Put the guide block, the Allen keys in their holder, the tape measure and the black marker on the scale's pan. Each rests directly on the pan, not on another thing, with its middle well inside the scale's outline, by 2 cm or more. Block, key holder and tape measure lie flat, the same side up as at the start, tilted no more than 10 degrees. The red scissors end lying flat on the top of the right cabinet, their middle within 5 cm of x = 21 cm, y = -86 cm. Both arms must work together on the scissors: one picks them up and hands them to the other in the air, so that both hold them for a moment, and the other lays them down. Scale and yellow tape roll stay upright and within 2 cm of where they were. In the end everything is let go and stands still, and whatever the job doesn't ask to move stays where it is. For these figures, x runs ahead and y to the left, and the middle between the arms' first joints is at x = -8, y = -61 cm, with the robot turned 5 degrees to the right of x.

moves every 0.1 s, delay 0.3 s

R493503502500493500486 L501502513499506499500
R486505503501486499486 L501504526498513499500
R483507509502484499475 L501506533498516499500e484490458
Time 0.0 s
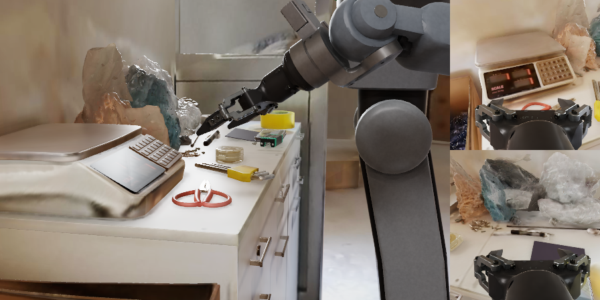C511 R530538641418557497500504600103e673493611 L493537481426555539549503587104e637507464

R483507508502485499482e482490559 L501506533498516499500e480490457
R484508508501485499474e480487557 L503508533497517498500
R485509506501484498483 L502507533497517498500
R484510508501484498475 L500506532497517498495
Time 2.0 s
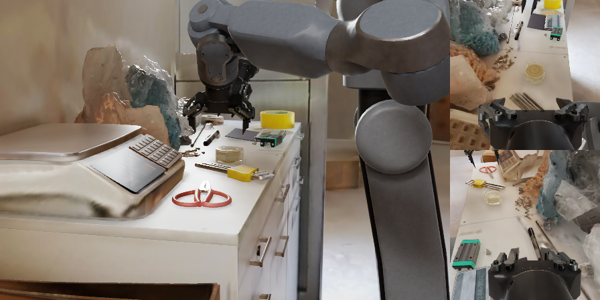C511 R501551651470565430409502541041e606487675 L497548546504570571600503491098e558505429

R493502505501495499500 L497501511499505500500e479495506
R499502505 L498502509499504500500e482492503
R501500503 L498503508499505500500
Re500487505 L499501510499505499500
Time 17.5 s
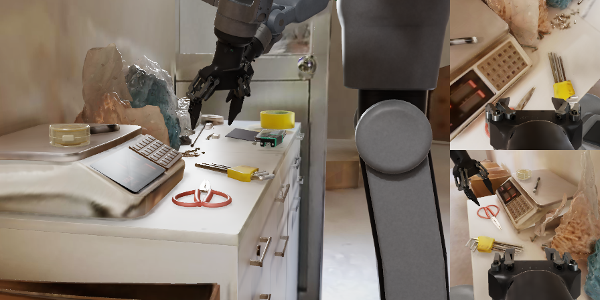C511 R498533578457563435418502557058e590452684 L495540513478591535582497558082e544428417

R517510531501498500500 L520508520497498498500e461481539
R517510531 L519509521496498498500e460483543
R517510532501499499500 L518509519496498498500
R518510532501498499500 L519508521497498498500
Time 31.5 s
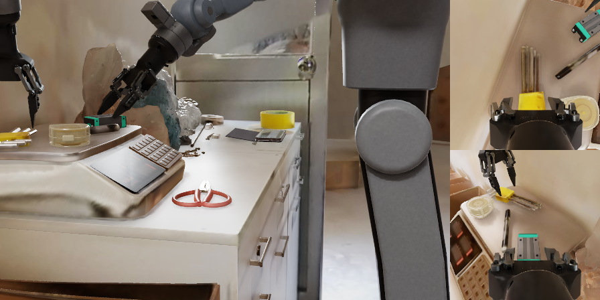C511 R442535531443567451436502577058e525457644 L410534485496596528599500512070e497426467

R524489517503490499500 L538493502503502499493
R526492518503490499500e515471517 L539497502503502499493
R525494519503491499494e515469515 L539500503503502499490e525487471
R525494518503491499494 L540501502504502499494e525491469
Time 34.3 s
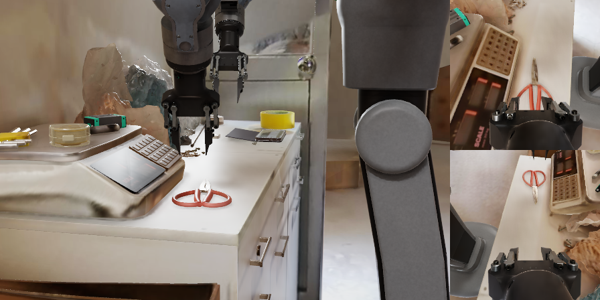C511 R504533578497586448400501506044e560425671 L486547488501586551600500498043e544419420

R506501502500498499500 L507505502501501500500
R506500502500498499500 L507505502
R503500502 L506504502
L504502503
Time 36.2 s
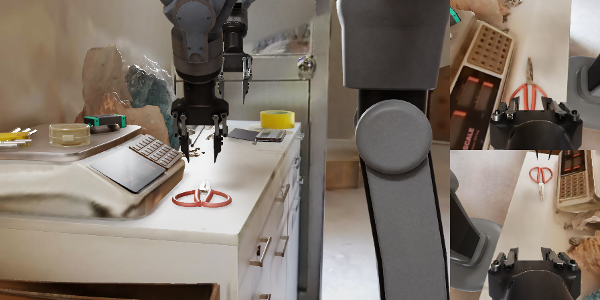C511 R507534580500586449400502503044e562426672 L490551489501586551600500497043e544421419

L505520525
L505521523
L505521522
L504520517
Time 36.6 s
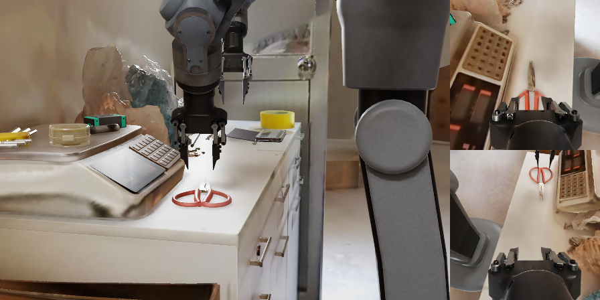C511 R507534580500586449400502503044e562426672 L489556496501586551600501497043e539426419

L503519513e482511508
L502516509e487510506
L502513507
L501507504501500499460
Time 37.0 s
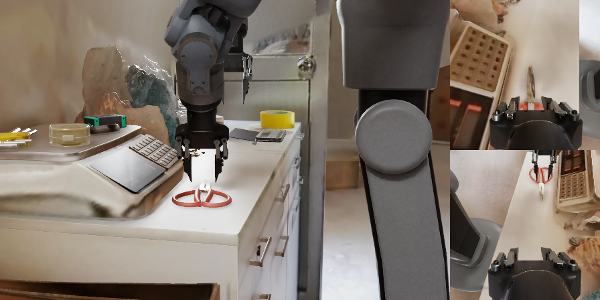C511 R507534580500586449400502503044e562426672 L490564504501586552600501497043e530429423

L501502502501500499460
L500501500500500500469
L501500500500500500482
L501500500500500500482
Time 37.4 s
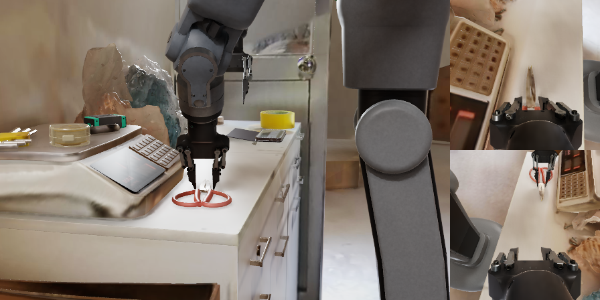C511 R507534580500586449400502503044e562426672 L490568507502585552600500497025e527432425

L501500500500500500482
L502483502
L502466504
L504452517
L507449526
L507468520
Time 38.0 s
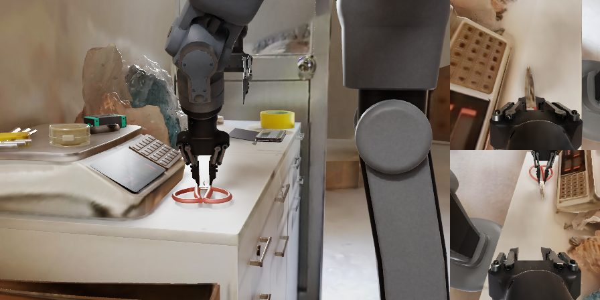C511 R507534580500586449400502503044e562426672 L490564506502586551600499498019e529431424

L504489508e507503495
L503500501e504506496
L502500502
L502500501
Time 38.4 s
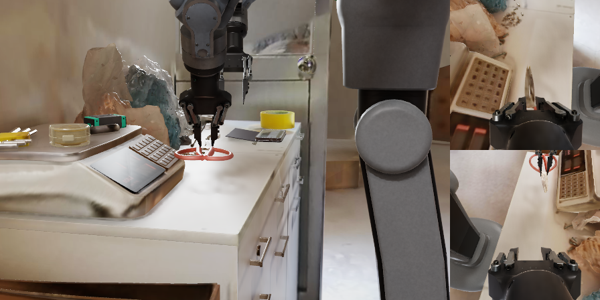C511 R507534580500586449400502503044e562426672 L491549512501585552600500497019e536426421

L502500501
L502500501
L502500501
L502500501
L502500501
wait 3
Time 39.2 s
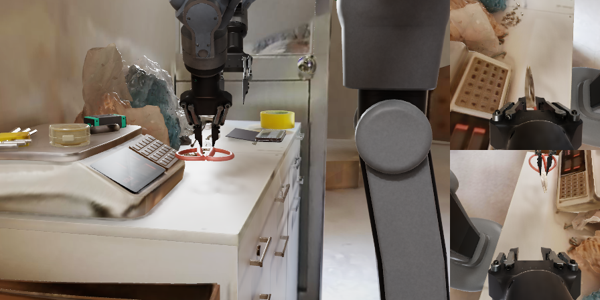C511 R507534580500586449400502503044e562426672 L492549512501585552600500497019e536427421

hold
L503497513
L507494526
L510492533
L510494533
L510495533500500500490
L510496533e480500515
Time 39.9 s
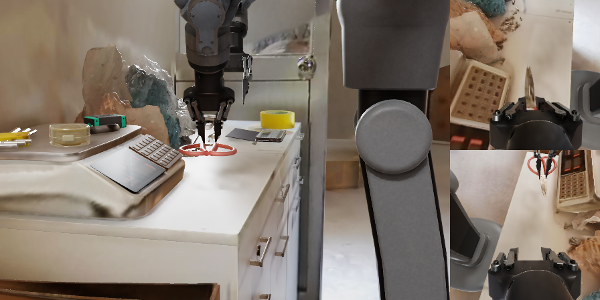C511 R507534580500586449400502503044e562426672 L493548519501585552600500498019e533426423

L511497533
L510497534
L510498533500500500490
L509500533
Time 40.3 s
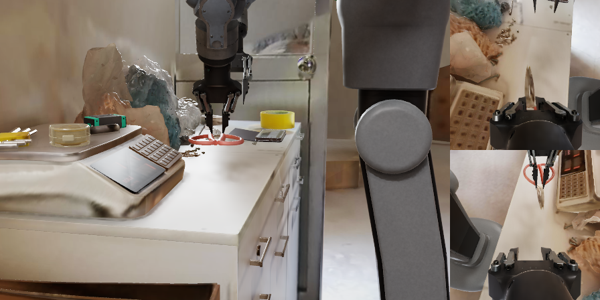C511 R507534580500586449400502503044e562426672 L497545533501585552600500498019e525425429

L510501533
L509502533
L506501520
L505502516500499500490
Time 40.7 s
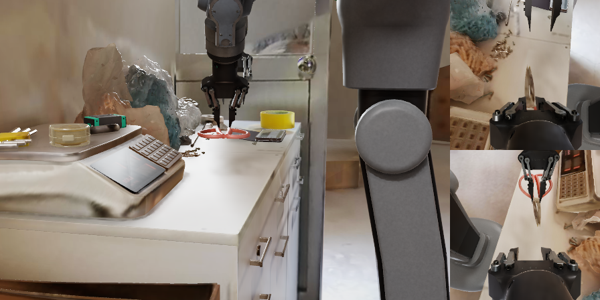C511 R507534580500586449400502503044e562426672 L500545546501585552600500499019e515424438

L504503518e486496522
L507502520e485495525
L503502512
L501502509
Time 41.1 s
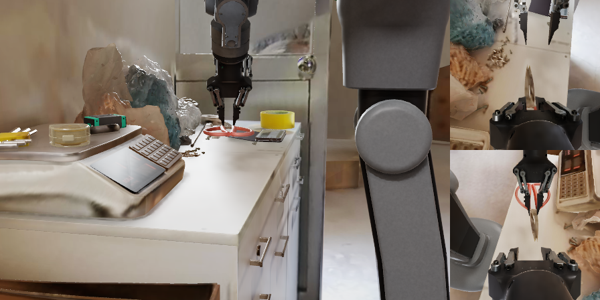C511 R507534580500586449400502503044e562426672 L503545555500585553600500500019e509425446

L500502509
L500501510
L499501508
L499501507e495495512
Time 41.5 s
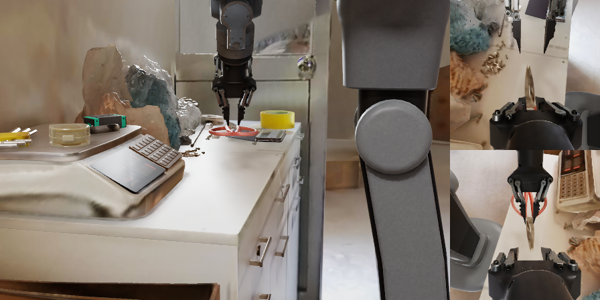C511 R507534580500586449400502503044e562426672 L505546561501585552600500499019e505424452

L499501506e495495512
L499501505
L498501505
L498500504
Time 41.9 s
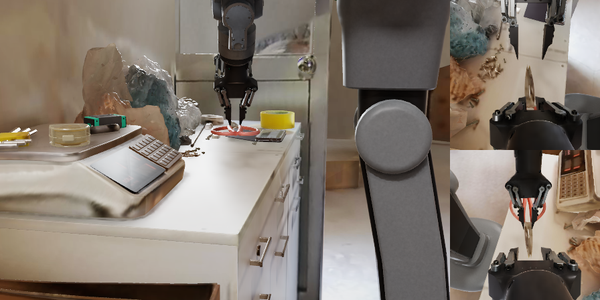C511 R507534580500586449400502503044e562426672 L506546564501585553600499499019e503424456

L498500502
L497500501
L497501501
L497501500
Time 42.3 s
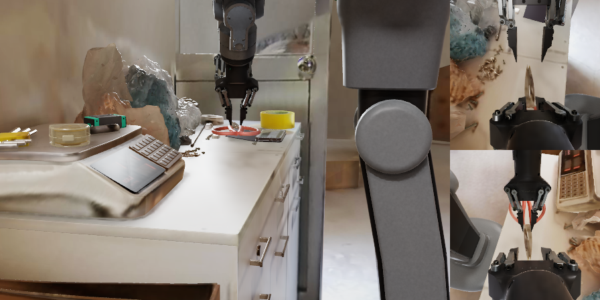C511 R507534580500586449400502503044e561426672 L506547565501585552600500499019e502424458

L498500500
L498500500
L498500500
L498500500
L498500500
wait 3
R500508495500498500500
R500517489
R500521488
R500518490500498500500
R499514492
R498508496
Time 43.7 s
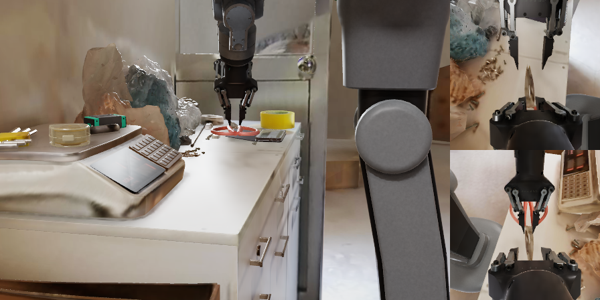C511 R508538577501586449400502501044e558427671 L506547566500585553600500499019e502424458

R499507496
R499507496e496509500
R500508496e496509500
R499507497
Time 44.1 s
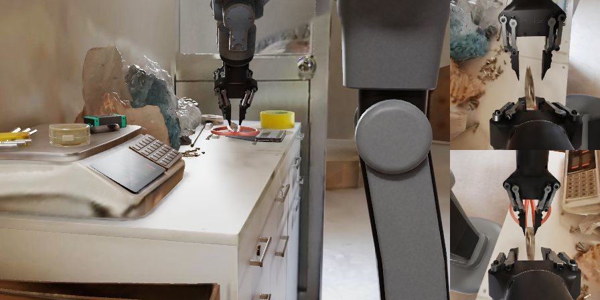C511 R508543575502586449400502499044e554430669 L506547566500585552600500500019e502424458

R499507498
R499507498
R499507498
R499504499501500500460
